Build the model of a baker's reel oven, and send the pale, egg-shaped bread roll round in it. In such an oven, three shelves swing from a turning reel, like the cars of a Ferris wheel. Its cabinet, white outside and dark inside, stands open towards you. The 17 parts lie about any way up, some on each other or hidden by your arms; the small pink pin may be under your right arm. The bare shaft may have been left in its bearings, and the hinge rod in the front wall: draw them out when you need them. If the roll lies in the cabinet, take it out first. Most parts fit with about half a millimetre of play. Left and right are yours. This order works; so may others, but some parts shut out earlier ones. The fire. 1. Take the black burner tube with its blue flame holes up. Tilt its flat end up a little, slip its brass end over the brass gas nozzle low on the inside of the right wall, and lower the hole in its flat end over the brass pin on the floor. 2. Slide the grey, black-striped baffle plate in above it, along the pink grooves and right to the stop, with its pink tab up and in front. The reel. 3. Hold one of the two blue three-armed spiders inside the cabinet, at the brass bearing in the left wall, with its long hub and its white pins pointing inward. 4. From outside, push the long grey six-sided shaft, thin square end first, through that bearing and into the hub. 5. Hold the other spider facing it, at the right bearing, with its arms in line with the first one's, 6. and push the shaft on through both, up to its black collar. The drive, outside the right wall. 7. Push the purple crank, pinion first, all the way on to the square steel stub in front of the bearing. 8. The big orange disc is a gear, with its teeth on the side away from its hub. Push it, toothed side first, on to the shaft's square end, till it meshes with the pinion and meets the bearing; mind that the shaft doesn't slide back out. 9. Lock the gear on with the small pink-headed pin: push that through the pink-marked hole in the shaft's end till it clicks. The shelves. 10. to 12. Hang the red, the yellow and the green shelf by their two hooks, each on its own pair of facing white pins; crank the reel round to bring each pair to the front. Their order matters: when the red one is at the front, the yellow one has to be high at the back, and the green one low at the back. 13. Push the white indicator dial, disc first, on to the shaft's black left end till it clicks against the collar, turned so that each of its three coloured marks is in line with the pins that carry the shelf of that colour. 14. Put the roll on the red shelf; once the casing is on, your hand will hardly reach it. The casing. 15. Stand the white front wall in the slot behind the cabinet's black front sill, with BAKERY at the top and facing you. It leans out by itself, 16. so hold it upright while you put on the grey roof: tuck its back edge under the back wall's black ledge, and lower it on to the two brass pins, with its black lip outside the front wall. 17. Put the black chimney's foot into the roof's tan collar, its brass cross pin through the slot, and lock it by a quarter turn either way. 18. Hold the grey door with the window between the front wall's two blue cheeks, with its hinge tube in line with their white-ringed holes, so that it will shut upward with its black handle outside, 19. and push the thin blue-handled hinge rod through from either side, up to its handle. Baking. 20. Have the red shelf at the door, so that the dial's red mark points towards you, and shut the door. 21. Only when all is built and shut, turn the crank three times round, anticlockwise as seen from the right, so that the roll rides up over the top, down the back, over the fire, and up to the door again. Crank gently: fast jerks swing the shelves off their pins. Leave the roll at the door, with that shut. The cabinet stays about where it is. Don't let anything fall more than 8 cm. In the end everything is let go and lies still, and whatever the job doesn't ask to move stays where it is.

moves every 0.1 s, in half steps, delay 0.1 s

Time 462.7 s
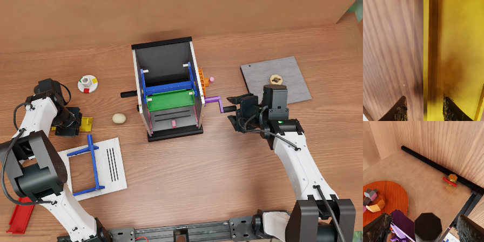C570 R534703331447568550513565425054 L400736323500600500503500600033

R496508498
R496508498
R496508496
R496508496
R496508496
R496508498
R496506498
R496506498
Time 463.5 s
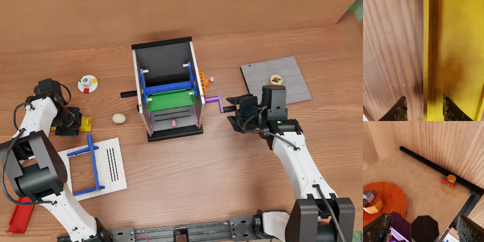C570 R534703331447568550513565425054 L400736323500600500503500600033

R498504498
R496504498
R496504498
R496504498
R498504498
R498504498
R498502498
R498502498
R498502500
R496502500
R498502498
R498502500
R498502500
R498502500
R496502498
R498502500500500498495 L500500500500500500495
R498502498500500498495 L500500500500500500495
R498502500500502498492 L500500500500500500492
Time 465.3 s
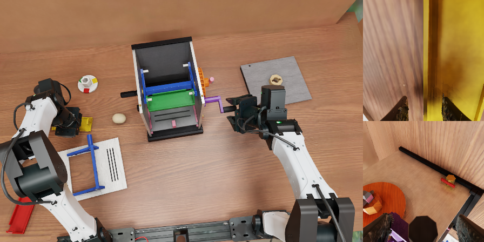C570 R534704331447569550513564425052 L400736323500600500503500600030

R498502500500500498492 L500500500500500500492
R498502498500500500492 L500500500500500500492
R498502498500500500492 L500500500500500500492
R498502498500500500492 L500500500500500500492
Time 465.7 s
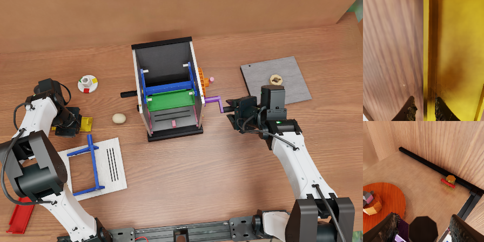C570 R534704331448569550513564425040 L400736323500600500503500600018

R498502498500500500492 L500500500500500500493
R498502498500500500492 L500500500500500500495
R498502498500500500492 L500500500500500500495
R498500500500500500492 L500500500500500500495
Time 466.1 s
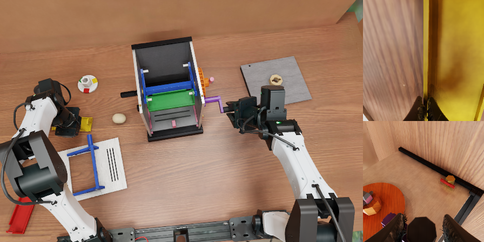C570 R534704330448569550513564425028 L400736323500600500503500600006

R498498500500500500492
R498498500500500500492
R500500498498500500492
R500500496498500500492 L500500500500500500506
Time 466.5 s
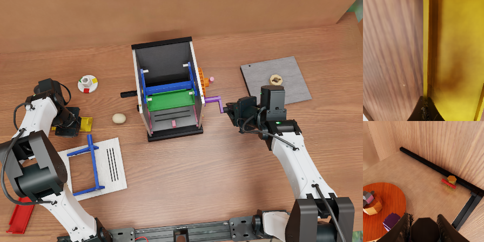C570 R534704331448568551513565425018 L400736323500600500503500600003

R498500498498500500495
R500500498498500500495
R500500496498500500506
R500502496
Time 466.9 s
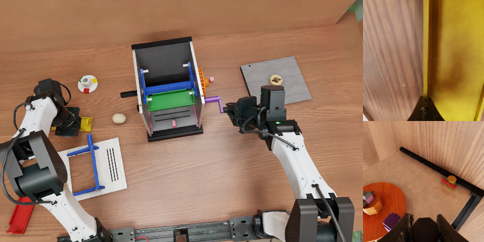C570 R534704331448568551513565425018 L400736323500600500503500600003

R500500496
R500502496
R500500498
R500500498
R500500496
R498504494 L500494500
R499506490 L500486500
R499514488 L498470500
R499524488 L498454502
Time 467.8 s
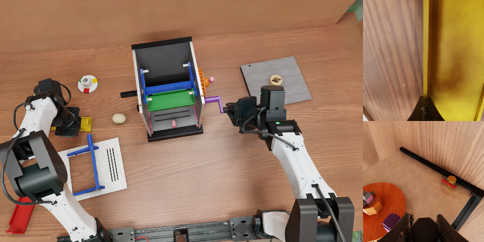C570 R534704331448568551513565425018 L400736322500600500503500600003

R496532494 L498428504
R496540500 L495404512510500503500
R495546512492500499500 L497384516516502505500
R493546520492500499500 L501368514520506507500
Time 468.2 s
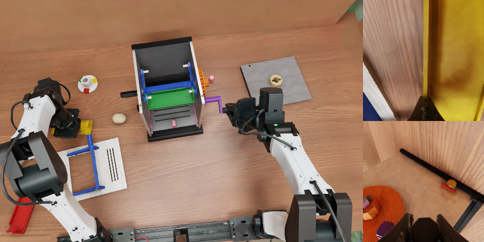C570 R533707332447567552512567427018 L402732319502600493503507600003

R493534514494500498500 L499390518520506507500
R493526518494500498500 L511400509518514507500
R492524525492500497500 L529406494514524507500
R492522522492500499500 L529418494514524507500
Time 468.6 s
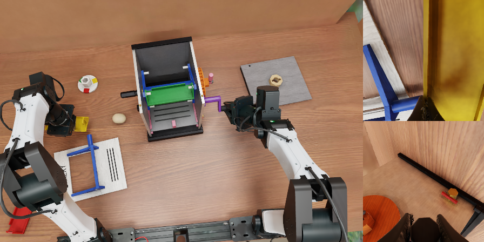C570 R533711336447567552512567426018 L402720317501600496505504600003

R490516525 L541422487515532509500
R490512531 L552436468509540509500
R490510529 L548450467505536508500
R490502531 L551450464505540508500
